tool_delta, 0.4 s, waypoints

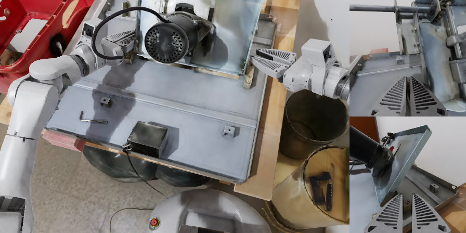R 182 637 492, -64 36 68, 73 1 69, 21. L -186 645 608, 46 44 77, 86 1 -52, 7. Camera 827, -8 90 44, 100 9 0

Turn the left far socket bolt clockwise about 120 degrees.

R500500500500500500501 L492500500493498503495
